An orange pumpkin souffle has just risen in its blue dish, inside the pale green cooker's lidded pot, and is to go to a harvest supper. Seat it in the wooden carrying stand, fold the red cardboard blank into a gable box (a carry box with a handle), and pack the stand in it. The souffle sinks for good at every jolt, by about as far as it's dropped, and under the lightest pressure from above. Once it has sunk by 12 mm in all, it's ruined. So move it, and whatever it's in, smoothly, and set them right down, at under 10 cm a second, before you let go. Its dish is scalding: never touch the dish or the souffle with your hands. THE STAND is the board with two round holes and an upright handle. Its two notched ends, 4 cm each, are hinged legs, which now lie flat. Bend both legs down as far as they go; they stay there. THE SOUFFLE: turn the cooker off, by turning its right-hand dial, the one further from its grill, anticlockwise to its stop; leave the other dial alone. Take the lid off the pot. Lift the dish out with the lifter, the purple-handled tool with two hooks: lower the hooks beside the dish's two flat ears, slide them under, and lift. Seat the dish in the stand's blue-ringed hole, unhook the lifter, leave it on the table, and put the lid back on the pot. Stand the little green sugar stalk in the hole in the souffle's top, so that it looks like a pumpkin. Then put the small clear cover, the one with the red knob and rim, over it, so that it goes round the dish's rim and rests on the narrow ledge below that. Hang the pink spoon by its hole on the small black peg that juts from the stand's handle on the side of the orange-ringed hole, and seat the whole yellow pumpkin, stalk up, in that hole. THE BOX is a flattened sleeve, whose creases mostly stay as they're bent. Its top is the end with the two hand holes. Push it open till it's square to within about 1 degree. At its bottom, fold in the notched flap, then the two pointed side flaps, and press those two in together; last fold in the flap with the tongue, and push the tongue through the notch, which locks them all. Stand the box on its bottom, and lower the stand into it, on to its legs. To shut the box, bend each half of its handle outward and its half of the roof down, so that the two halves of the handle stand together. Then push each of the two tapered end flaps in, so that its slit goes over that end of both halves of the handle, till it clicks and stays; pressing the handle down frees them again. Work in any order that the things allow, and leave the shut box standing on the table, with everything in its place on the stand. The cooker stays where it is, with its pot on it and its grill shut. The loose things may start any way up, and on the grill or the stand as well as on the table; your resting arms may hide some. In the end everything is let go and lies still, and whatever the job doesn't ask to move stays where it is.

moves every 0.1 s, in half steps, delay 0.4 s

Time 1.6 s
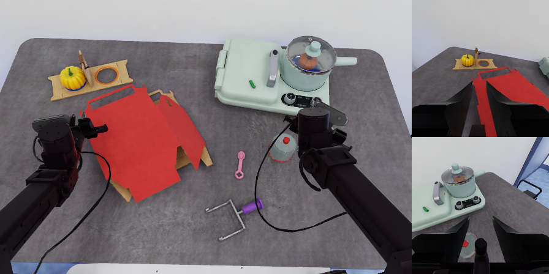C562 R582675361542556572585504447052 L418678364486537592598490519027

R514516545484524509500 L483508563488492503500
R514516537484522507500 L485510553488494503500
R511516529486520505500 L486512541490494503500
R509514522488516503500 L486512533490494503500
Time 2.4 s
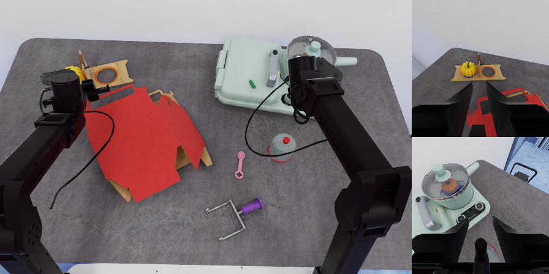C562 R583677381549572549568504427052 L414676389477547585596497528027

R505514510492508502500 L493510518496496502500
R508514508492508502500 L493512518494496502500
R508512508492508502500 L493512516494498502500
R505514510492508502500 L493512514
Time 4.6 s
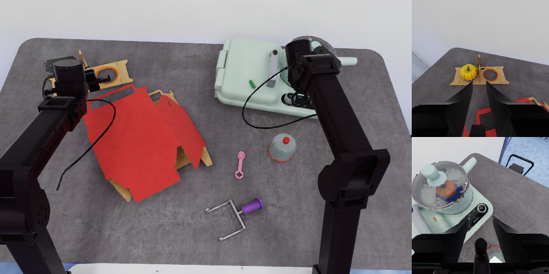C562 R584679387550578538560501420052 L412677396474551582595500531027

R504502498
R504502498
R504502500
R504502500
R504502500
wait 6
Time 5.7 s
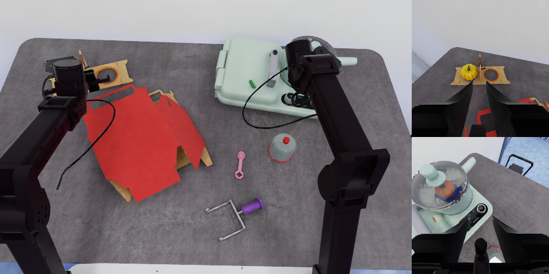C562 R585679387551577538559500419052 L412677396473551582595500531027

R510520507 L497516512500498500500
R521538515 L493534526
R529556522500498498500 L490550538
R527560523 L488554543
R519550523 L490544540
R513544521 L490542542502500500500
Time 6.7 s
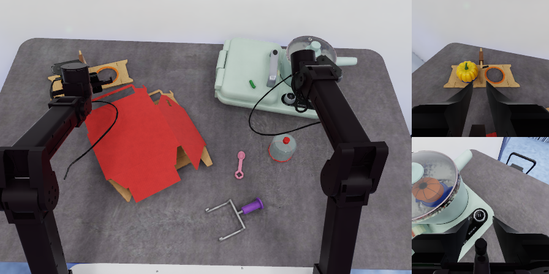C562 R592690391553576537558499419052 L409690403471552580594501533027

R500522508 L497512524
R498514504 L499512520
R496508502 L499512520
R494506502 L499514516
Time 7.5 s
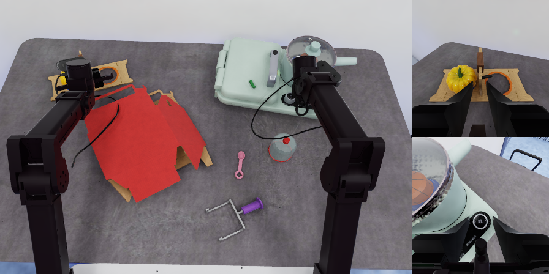C562 R595698394553576537559499419052 L405699415470551581594501534027

R494504502 L499514512
R494504502 L500510506
R496504502 L502506502
L504504500
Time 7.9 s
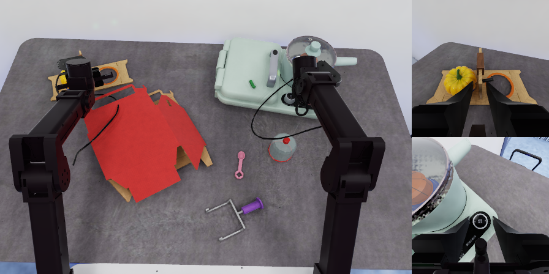C562 R595698394553576537559499419052 L405700417470551581594501534027

L506504500
L506506500
L506506500
L506506500
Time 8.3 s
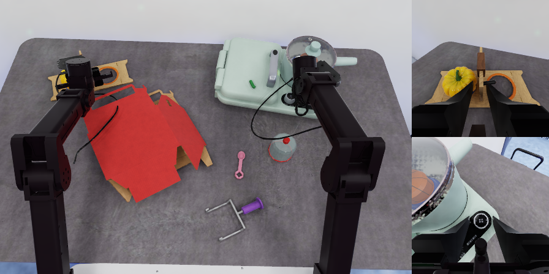C562 R594699394552577538559500419052 L404701418470551581594501534027

L506506500
L506506500
L504504500
L502502500
L502502500
hold
R500500500498498500470
R500500500498498500470
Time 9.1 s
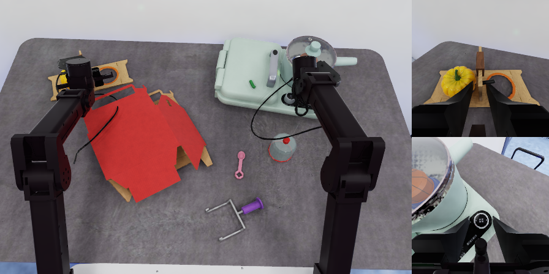C562 R594699394552577538559500420052 L405701418471552581594501533027

R500500498500500500484
R500498500500500500489
R500498500500500500489
R500498500500500500489
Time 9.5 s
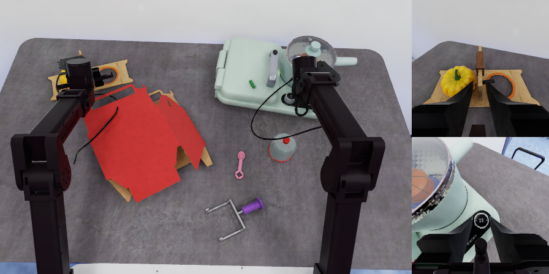C562 R594699394551577538560499420036 L405701418471552581594501533027

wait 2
R498500500500486500490
R498500502500472500490
R496500502498462500490
R496500502498458500490
R496500502498456500490
R496500504498454500490
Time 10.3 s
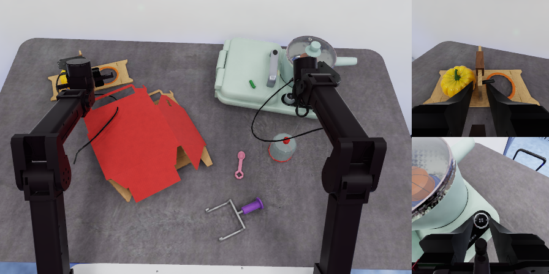C562 R594699394550577540564499423034 L405701418471552581594501533027

R496500502498454498490
R494500502498454498490
R494500502498454498490
R494500502498454498490
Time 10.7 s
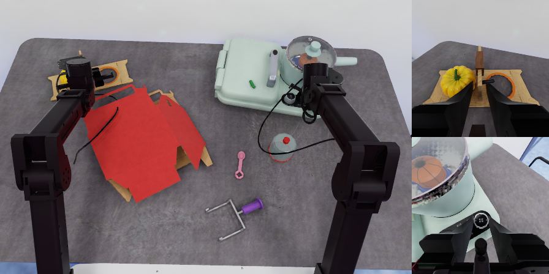C562 R594699394538577551581499441034 L405701418471552581594501533027

R494500502500452498490
R494500502500452498490
R494500502500454498490
R494500502500454498490
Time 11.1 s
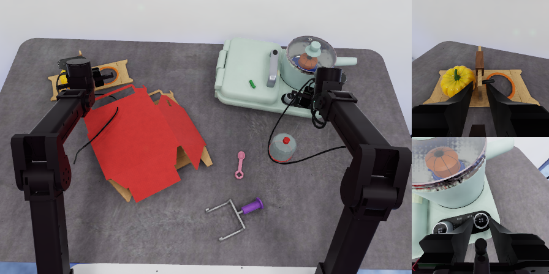C562 R594699394523577559594499465034 L405701418471552581594501533027

R494500502500454498490
R494500502500454498490
R494500502500454498490
R494500500500454496490
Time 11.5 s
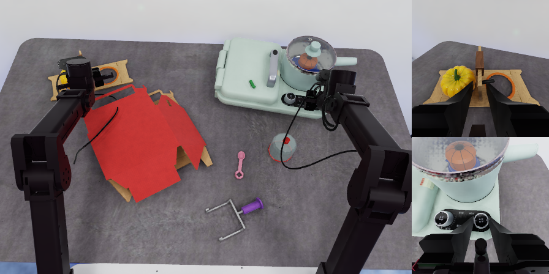C562 R593699394506578563600499492034 L405701418471552581594501533027

R494500500500454496490
R494500500500454498490
R492502500500454498490
R492502500502454498490
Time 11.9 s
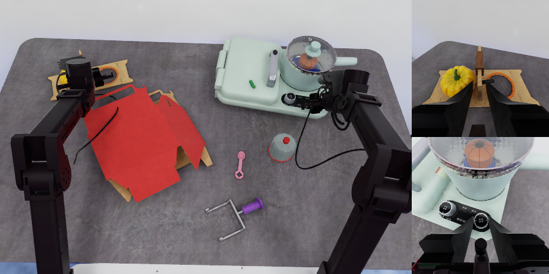C562 R593699394488578561598499520034 L405701418471552581594501533027

R494502500502456498490
R492502500502454498490
R492502500502454498490
R494502498502454498490
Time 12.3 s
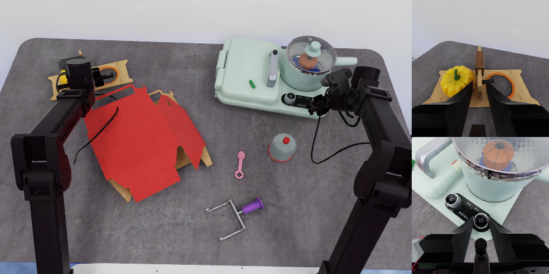C562 R593699394474578556590499544034 L405701418471552581594501533027

R494502498500460498490
R494502498502464498490
R496502498502478498490
R494502500502488500490
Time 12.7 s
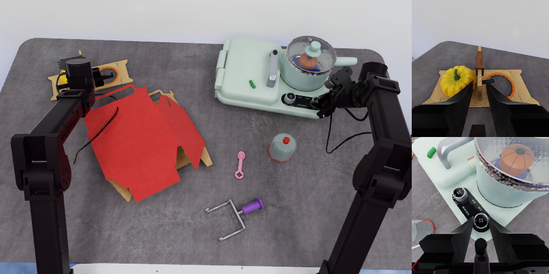C562 R592699394458579545572499569034 L405701418471552581594501533027

R494502500502494500490
R496502500
R496502500
R496502500
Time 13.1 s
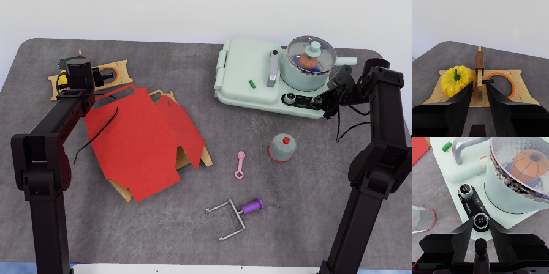C562 R592699394451579538560499580034 L405701418471552581594501533027

R496502500
R496502500
R496502500502496500519
R498502500500496498519
R498500500498500500512
hold
R496496498
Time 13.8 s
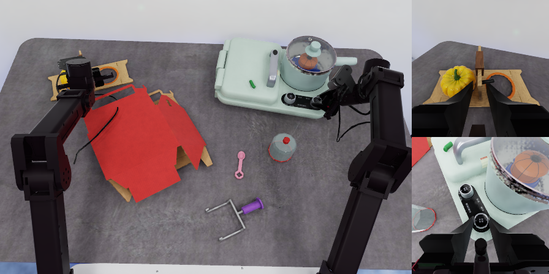C562 R592699394450578537558498581036 L405701418471552581594501533027

R496496498
R496498498
R498498498
R498496500
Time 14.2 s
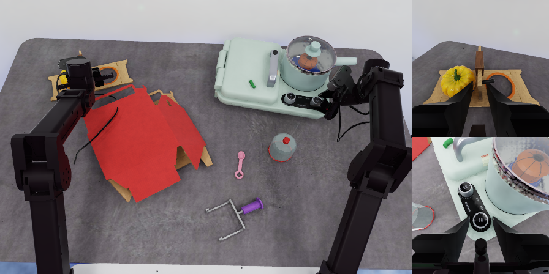C562 R593700394451579537557497582051 L405701418471552581594501533027

R498494500500514504500
R498494500500526504500
R502486506502538504500
R503484510502542504500
R501484510502544504500
R503484510504544502500
R503484510504546502500
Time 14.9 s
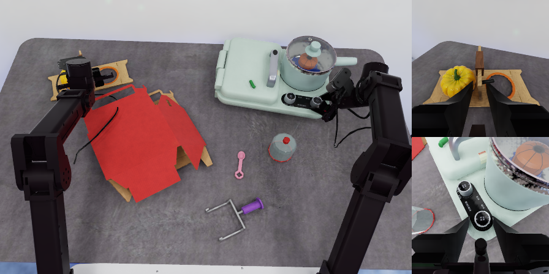C562 R593701393454579541565499576051 L405701418471552581594501533027

R503484512504546504500
R503484510504546504500
R506484508504544504500
R506484508504544504500
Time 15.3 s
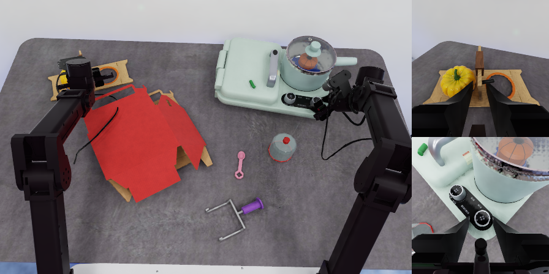C562 R593701393466579551582498557051 L405701418472552581594501533027

R506484508504546504500
R506484508504546502500
R506484508504546502500
R506486506506540504500
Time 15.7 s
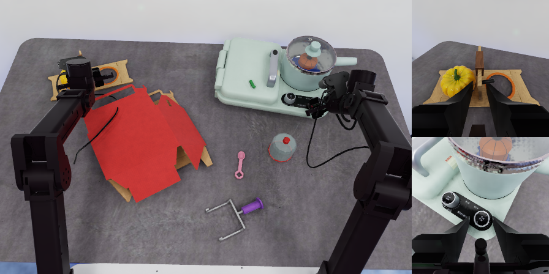C562 R593701393481579558594498534051 L405701418472552581594501533027

R506486504506538504500
R504486506504524502500
R506486506504512502500
R504486504504506502500
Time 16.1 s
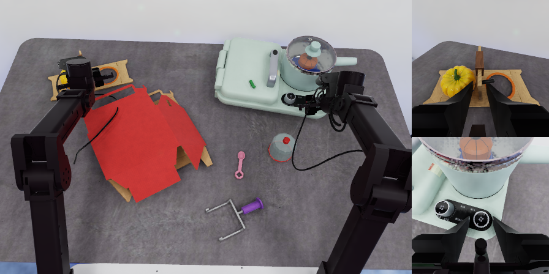C562 R593701394496579561600497509051 L405701418472552581594501533027

R504486504504506502500
R504486504504504502500
R504486504504504502500
R504486504
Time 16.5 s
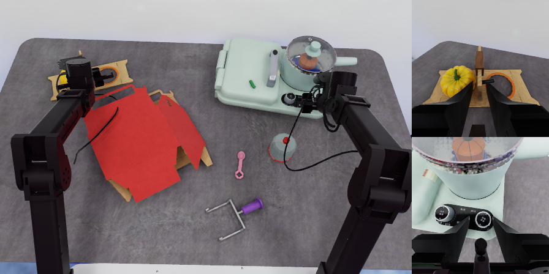C562 R592701394503579561600498499051 L405701418472552581594501533027

R504486504
R504486504
R504486504
R502486504
R502490504
R500494504
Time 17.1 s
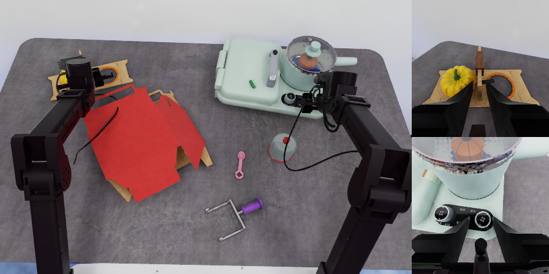C562 R593701394503579561600498498051 L405701418472552581594501533027

R500494504
R500494504
R500494504
R500494504
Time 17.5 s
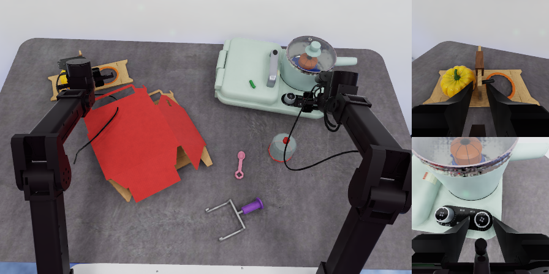C562 R593700394503578562600499497051 L405701418472552581594501533027

R500496502
hold
R500498502502500500470
R500498502500500500470
R500500500500500500484
R498500500500500500489
R498500500500500500489
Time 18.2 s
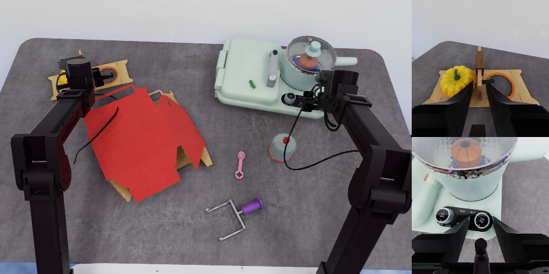C562 R593699394503578563600499497045 L405701418472552581594501533027

R498500500500500500489
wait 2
R498500500500486500490
R498500500500474500490
R496500500500464500490
R496500500500460500490
R494500500500458500490
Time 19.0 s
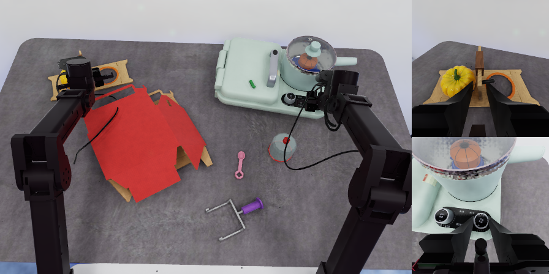C562 R593699394503578563600498497034 L405701418472552581594501533027

R496500500500458500490
R494500498500458500490
R494500498500458500490
R494500498500456500490
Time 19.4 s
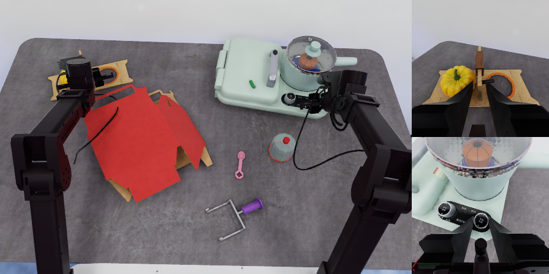C562 R593699394491578562599498517034 L405701418472552581594501533027

R500500500500500500490
R500500500500500500490
R504500500
hold
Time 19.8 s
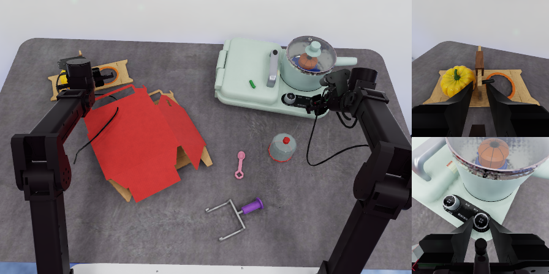C562 R593699394476578557592499539034 L405701418472552581594501533027

hold
hold
hold
hold
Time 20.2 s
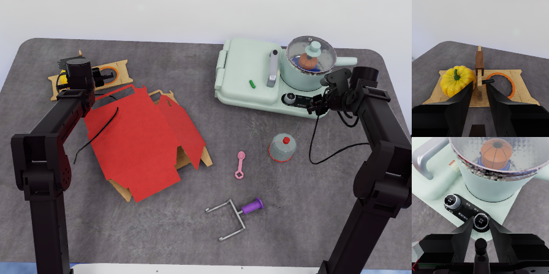C562 R593699395475579557591499541034 L405701418472552581594501533027

hold
R500500500500500500522 L500500500502498500474
R500500500500500500522 L500500500502498500474
R500502500500500500514 L500498502500500500487
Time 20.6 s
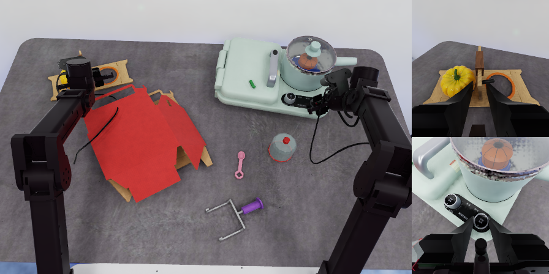C562 R593699395475579556591499542034 L405701418472552581594501533027

L500498500
hold
R496502500
hold
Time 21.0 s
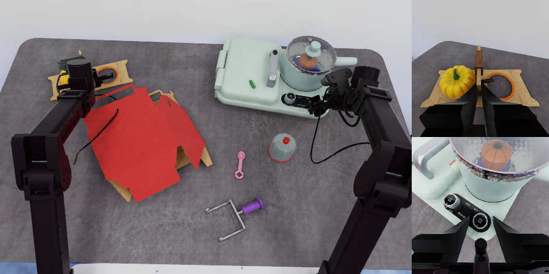C562 R593699395475579557591499542054 L405702418472551581594500533005

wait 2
R500480492
R505458484
R504422492506506502500 L500476500
R504396504512512503500 L498454498
R495396528520522505500 L502420492502502500496
R488408545524530507500 L506386492506506500496
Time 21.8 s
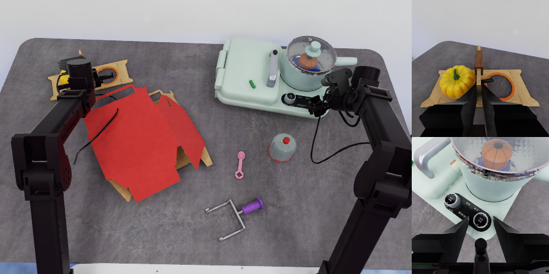C562 R593698394475579556591499542054 L405702418472551581594500533005

R485424559526534507500 L523378475512518501496
R485430561528534505500 L540392454512532503496
R491444556526532505500 L545418452512534503496
R495460550524530505500 L542430458512532503496
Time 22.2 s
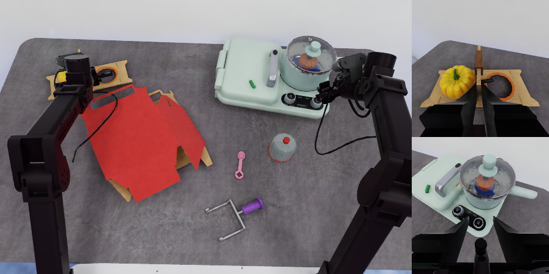C562 R594680396479573566594497533054 L405696417473555579595502532005

R498472544520526505500 L536434466512528503496
R502484546518526503500 L536432466512530503496
R497490550520524503500 L538432462514530503496
R500492544518522503500 L534440466512528501496
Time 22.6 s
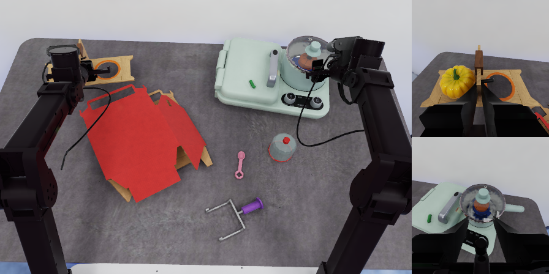C562 R589669407490560579599496515054 L413679408487552584599501515005

R502502538512514503500 L538446462512530501496
R506508536508510502500 L542452454512534503496
R505510528504506500500 L534460466512526503496
R509516524502506500500 L540464464514528501496
